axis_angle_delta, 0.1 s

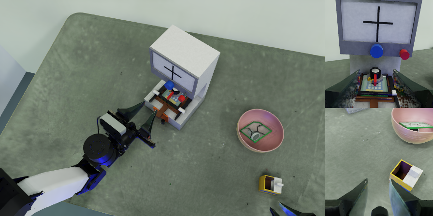R 244 -284 110, 63 51 -58, 61 -79 -3, 25. L 417 115 181, 91 -41 -1, -41 -91 5, 42. Camera 159 7 787, 40 10 -91, 24 -97 -1

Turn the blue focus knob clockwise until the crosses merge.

done
